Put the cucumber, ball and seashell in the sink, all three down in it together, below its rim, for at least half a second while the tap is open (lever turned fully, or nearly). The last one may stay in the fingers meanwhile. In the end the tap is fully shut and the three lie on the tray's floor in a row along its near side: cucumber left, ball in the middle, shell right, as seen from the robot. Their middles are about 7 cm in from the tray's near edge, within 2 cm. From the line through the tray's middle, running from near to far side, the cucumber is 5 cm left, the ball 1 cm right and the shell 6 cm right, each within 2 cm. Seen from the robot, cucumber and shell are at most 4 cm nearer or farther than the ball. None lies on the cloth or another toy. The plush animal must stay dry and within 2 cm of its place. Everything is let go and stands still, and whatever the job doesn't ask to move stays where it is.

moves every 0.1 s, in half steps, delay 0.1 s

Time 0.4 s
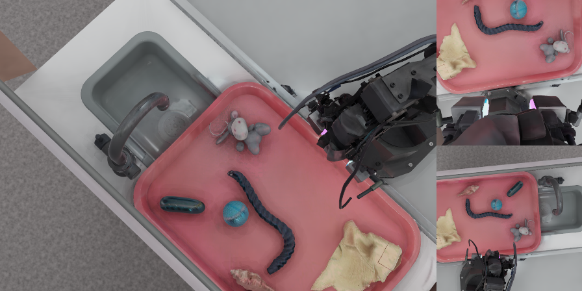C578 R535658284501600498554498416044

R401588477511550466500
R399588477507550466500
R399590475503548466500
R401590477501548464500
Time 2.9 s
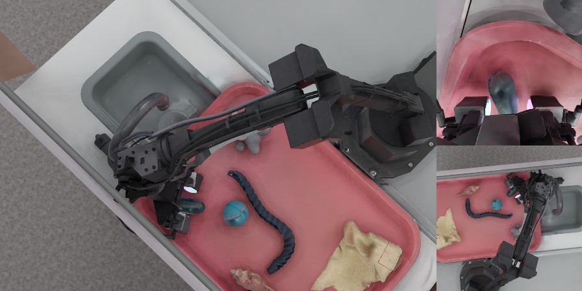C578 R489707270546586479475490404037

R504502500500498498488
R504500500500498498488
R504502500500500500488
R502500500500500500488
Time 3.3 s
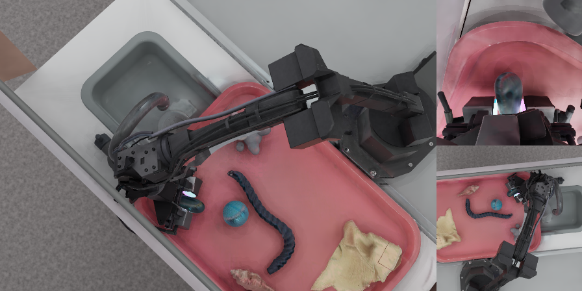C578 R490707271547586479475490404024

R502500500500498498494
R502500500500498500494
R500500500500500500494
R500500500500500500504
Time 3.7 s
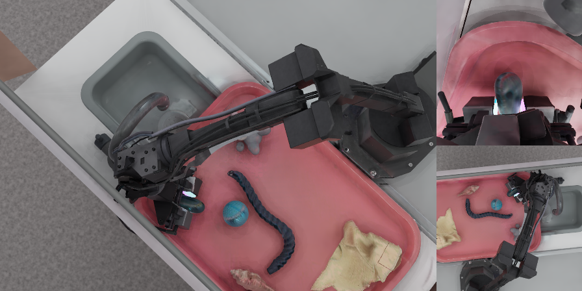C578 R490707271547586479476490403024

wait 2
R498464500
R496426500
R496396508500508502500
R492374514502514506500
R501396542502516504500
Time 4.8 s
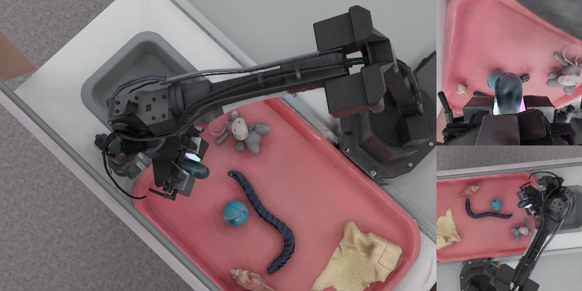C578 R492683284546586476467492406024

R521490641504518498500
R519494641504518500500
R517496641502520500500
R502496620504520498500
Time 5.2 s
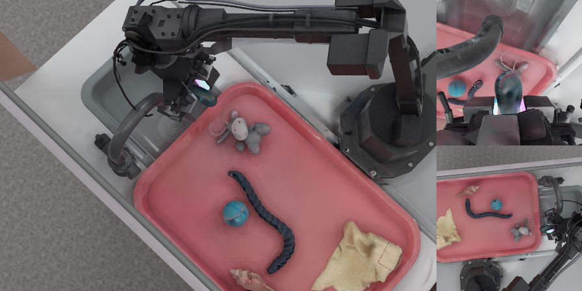C578 R496682311544585473457494410024

R489496598504518498500
R458500553502516500500
R435500516502516500500
R409506479504516498500
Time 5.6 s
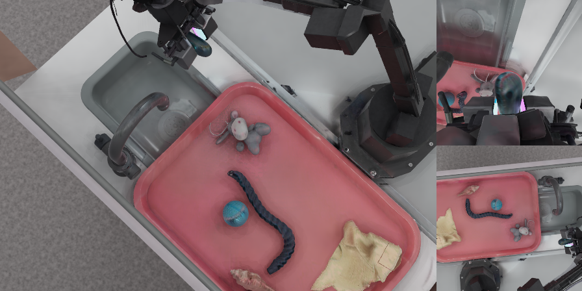C578 R492681327541586469446496416024

R392510454502514498500
R406536451502512498500
R431560460502510498500
R461596479502514498500
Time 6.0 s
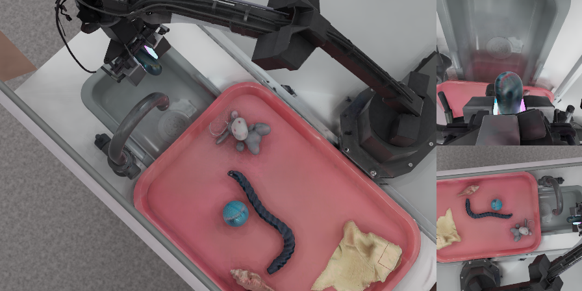C578 R473686320539586467438498422024

R480622493502516498500
R498612494502516498500
R512596488502512496500
R531566469500506500500
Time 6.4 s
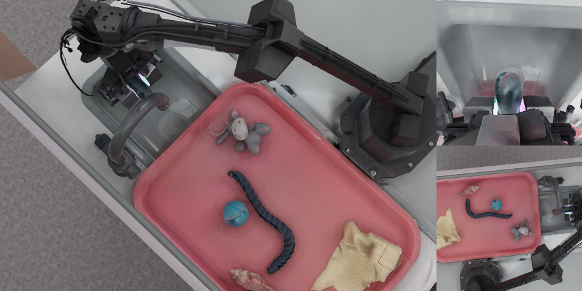C578 R469706317537586465432500427024

R546546450
R552536446
R542530445
R531532461
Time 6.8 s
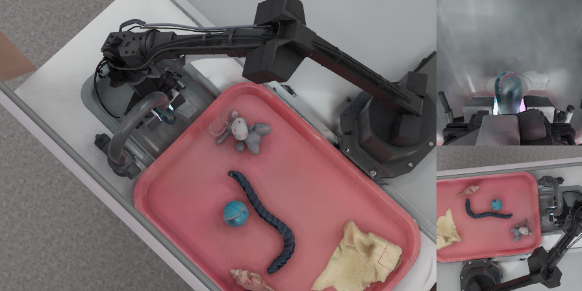C578 R479719309537586464429501430024

R521532479
R506516494500500502514
R500504500500500500512
R498500500500500502508
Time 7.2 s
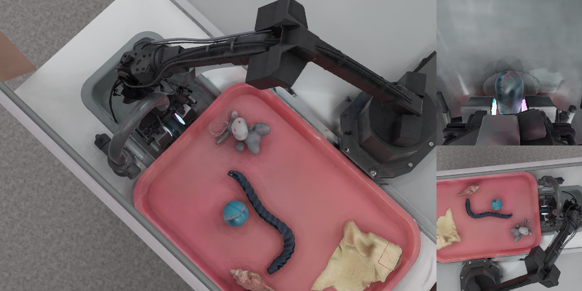C578 R482723305537586464429501429031

R496496500
R496498502
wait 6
R488472514502502500500
R477444529
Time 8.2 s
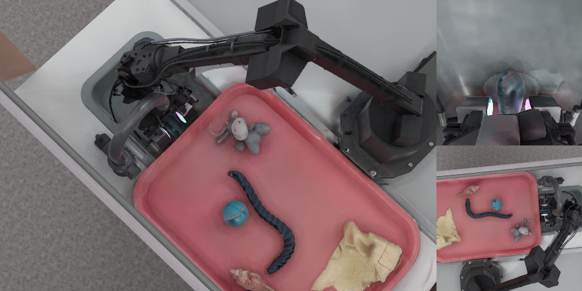C578 R482723305537586464430501429035

R458438549
R440442566504504500500
R450444562504504500500
R472454545502502498500
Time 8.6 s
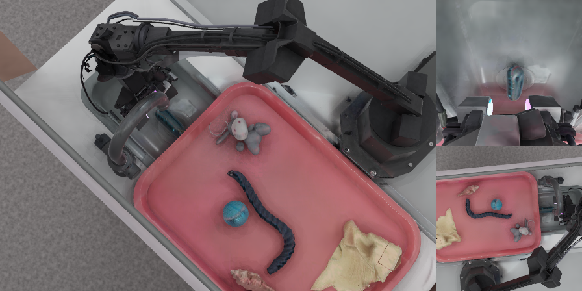C578 R473711312536586464430499428035

R493426524504496504500
R509400516506492510500
R531402523506492514500
R547414534507492518500
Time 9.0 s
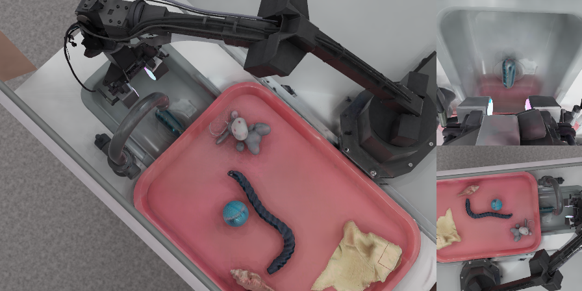C578 R472697317533588467433498426035

R580452549507494516500
R604474562506496514500
R605486540506496512500
R594490511504496512500
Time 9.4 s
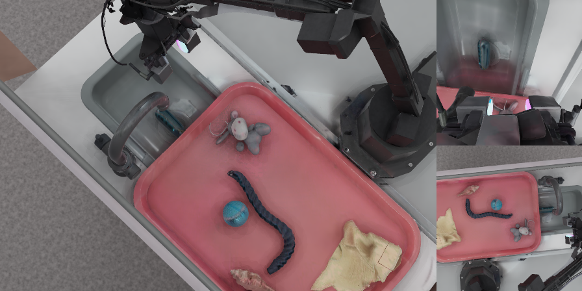C578 R487689326525592471438493422035

R571494458504494514500
R553494418502494514500
R538494383502492514500
R527494363502492514500
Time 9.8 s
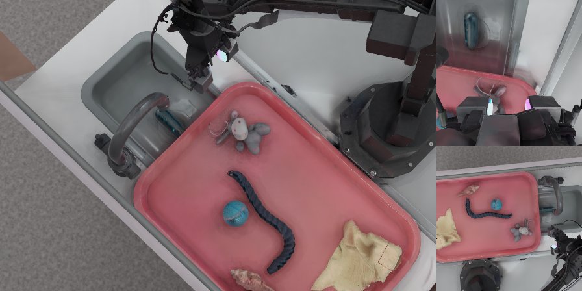C578 R501689317517595475442489419035

R525496359502492514500
R525494361502492514500
R527496361500490514500
R527496361500490514500
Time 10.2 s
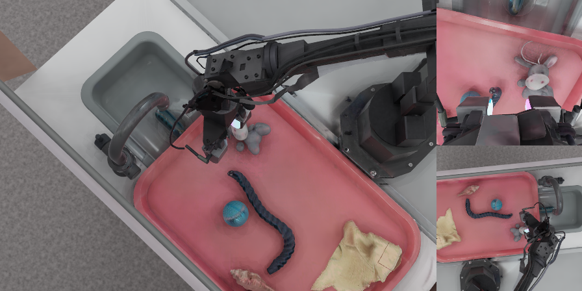C578 R505689290509597477446485417035

R523498359500490514500
R519498359503488516500
R521500363503488516500
R523500367502488514500
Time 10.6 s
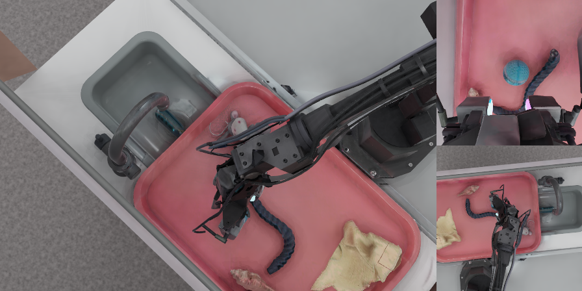C578 R510689262500597477451480415035

R516518395500490512500
R513536421500490512500
R511552462504494506500
R510556488504496504500
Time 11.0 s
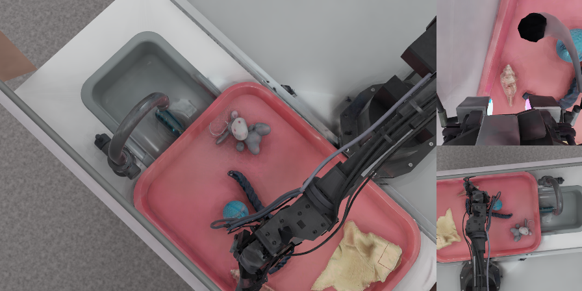C578 R513693244493597477459476412035

R506536500
R506518504
R502504502
hold
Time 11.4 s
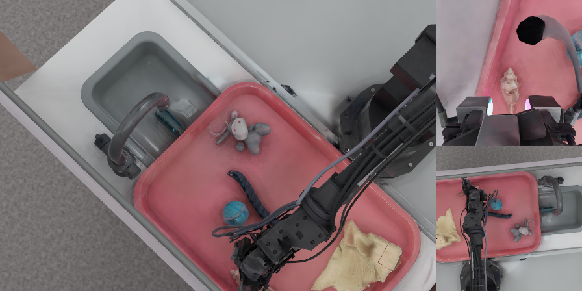C578 R513698242491597477460475412035

hold
hold
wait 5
R492518494
R484534487498502500500
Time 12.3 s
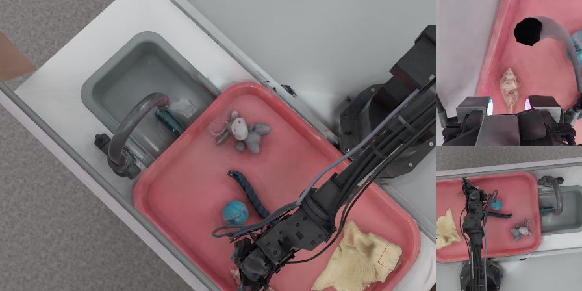C578 R513699242491597478460476412035

R490546492500502500500
R500546502502502498500
R502526504500500498494
R498508500498500500494
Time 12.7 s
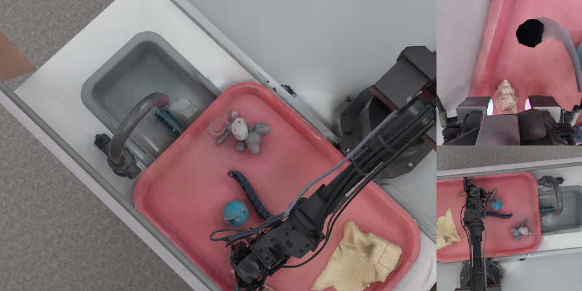C578 R512707242491597479459478412034

R498500500498500500488
R498500500500500500488
R498500500500500500488
R500500500498500500494
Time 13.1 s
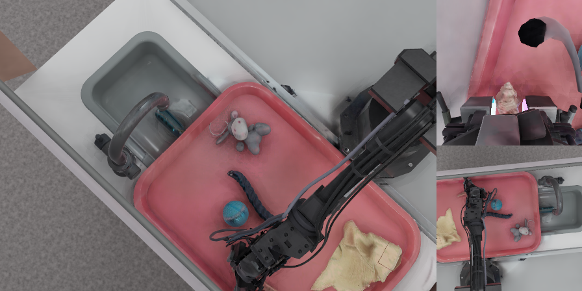C578 R512707242491597479459477412028

R498500500500500500494
R500500500500500500494
R500500500500500500504
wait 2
R498462496
R498426494
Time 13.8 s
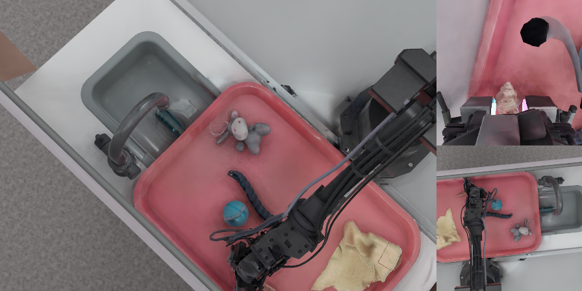C578 R512707242492597479459478412028

R494412506
R482406515496502506500
R488434554502502502500
R489456586504504498500
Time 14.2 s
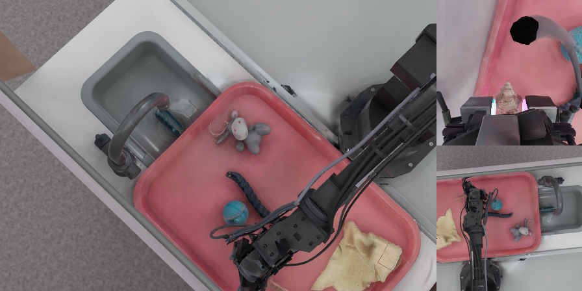C578 R513694244495598480459480411028

R484476619504506498500
R485490637504506498500
R481492643504508498500
R481492641504510496500
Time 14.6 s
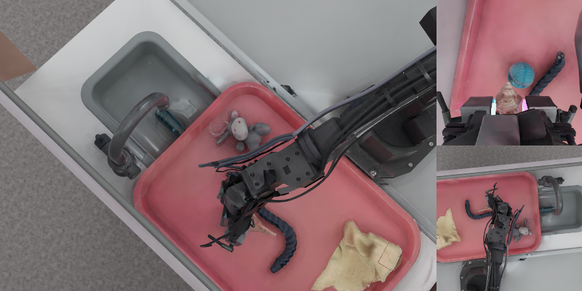C578 R509690267495599484458483411028

R477492641504508498500
R475494643506508498500
R477494645506508498500
R479496645504508498500
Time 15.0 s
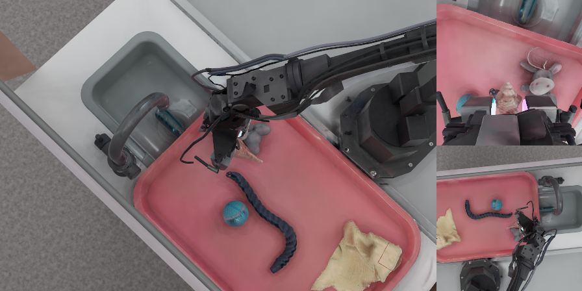C578 R505690294497599487455487411028

R473496643506508498500
R475498641506508496500
R458498614506508496500
R443500586506508496500
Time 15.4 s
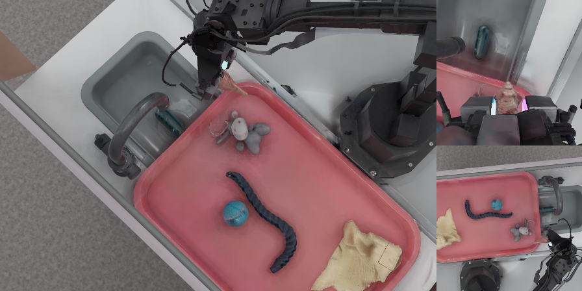C578 R499689321497600491451490413028

R411500539506504496500
R390500502506504496500
R383512476508502498500
R389524462508500498500
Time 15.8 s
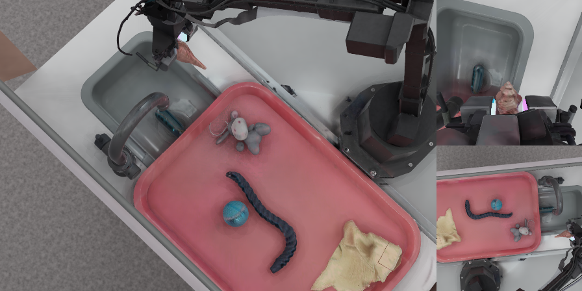C578 R482690329499600494446495416028

R417556469506500498500
R439580482508502500500
R472608493506504498500
R492622496504502496500
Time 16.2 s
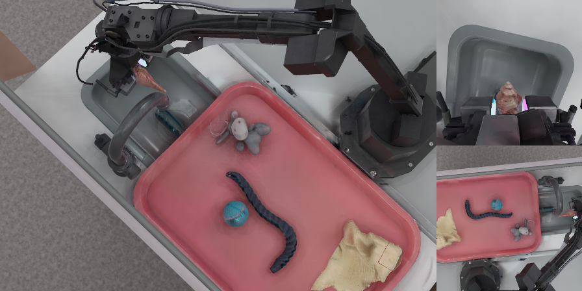C578 R467702323501600498446499416028

R504598498
R504572496
R500546496
R498534500
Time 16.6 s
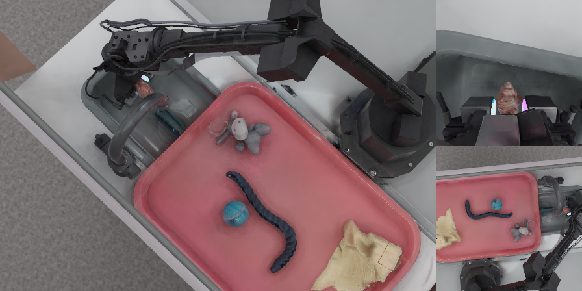C578 R466719323503600499445500417028

R498520500502500502514
R498508498502500502511
R498500498502500502507
hold
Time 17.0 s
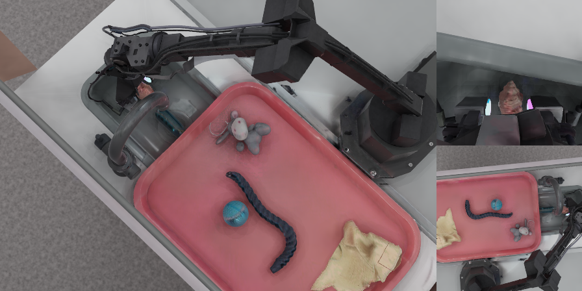C578 R466723323502600499444500417039

hold
hold
hold
hold
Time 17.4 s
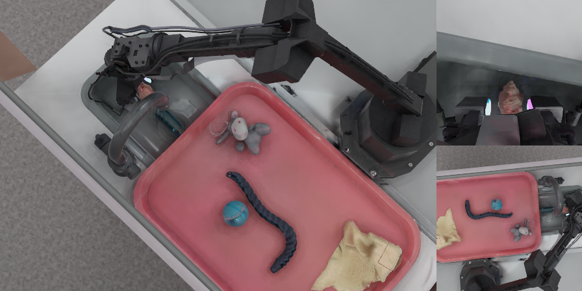C578 R466723323502600500444501417039

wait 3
R498460504
R496422506
R498414504498500500500
R498422502496500504500
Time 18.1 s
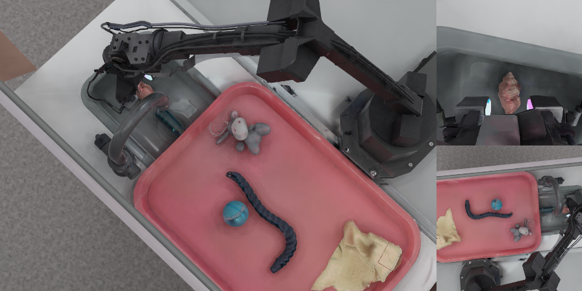C578 R467717323503600500445502417039

R497428478480506505500
R496428454466510505500
R484428431454512510500
R473428411446512512500
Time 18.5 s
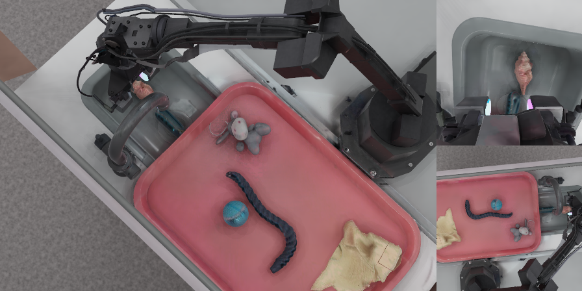C578 R466704316501599484440487421039

R457460411450510514505
R445490418455508516505
R456516441470504513500
R477540467484500507500
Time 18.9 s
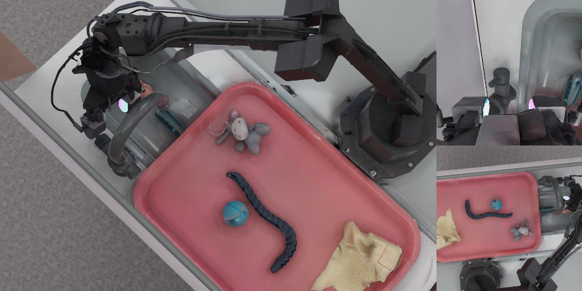C578 R458696301489588454437458435043

R494544486492500500500
R502546496
R504532500
R502514500
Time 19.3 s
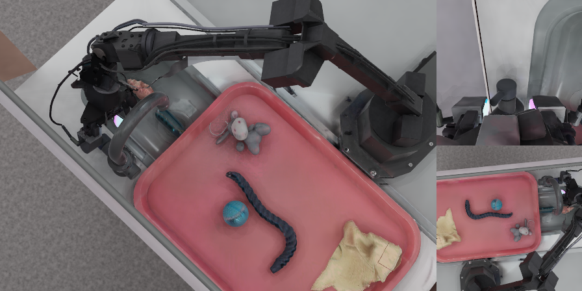C578 R456703298487586450438454437043

R502506500
hold
hold
R506500512
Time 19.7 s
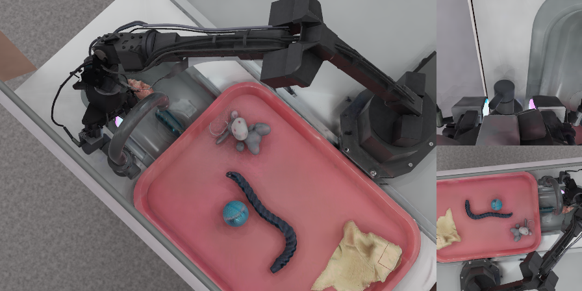C578 R456704297487585450438454437043

R513494522
R519498523
R521500527
R517504525
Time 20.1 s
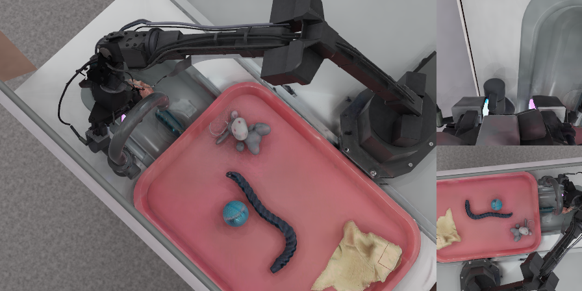C578 R459706299489585449438454436043

R515508523
R507504518
R505500516
R503498516
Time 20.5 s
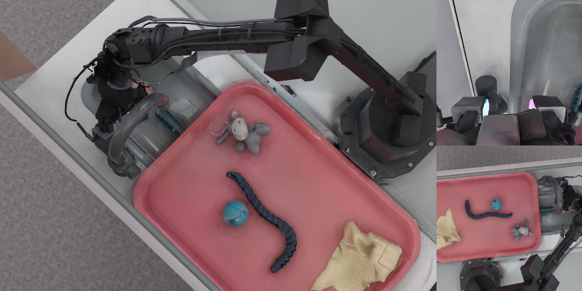C578 R460706300488585448439453437043

R503498516
R503498516
R503500516
R502500514
R502500512
R500500510
R500500508
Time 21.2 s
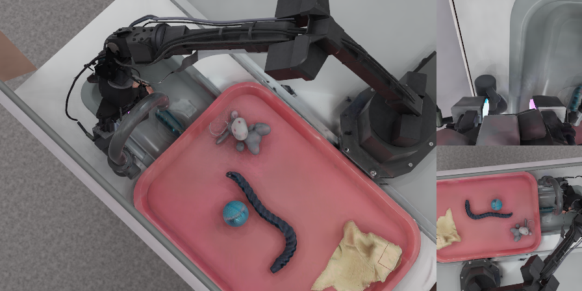C578 R461706300488585448439453437044

R500500508
R500500508
R500500506
R500500504
R500500504
R500500504
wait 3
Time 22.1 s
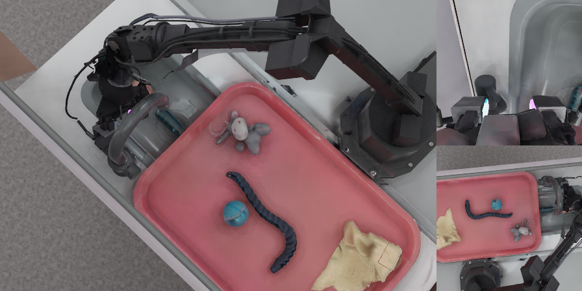C578 R461706301488585448439452436044

hold
R498470506502502500500
R496440510
R505438516504508498500
R510444508506514500500
R534458511510522498500
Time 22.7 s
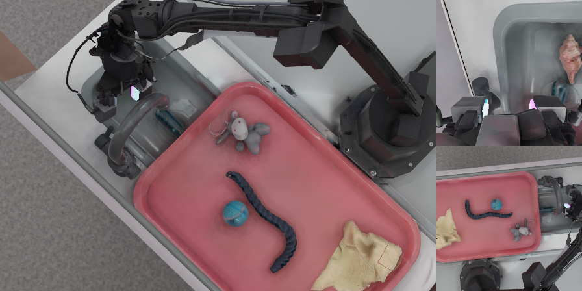C578 R462699310485587452431456442044

R553470528512532498500
R572480554514538496500
R581486575514540494500
R580490559512538492500
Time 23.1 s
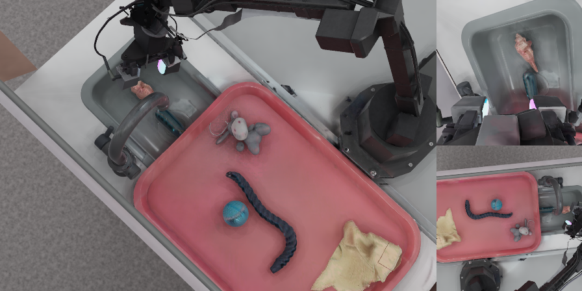C578 R474695322479591465416464458044

R571492540512538492500
R556492490510534492500
R542492452510530492500
R533490403510530492500
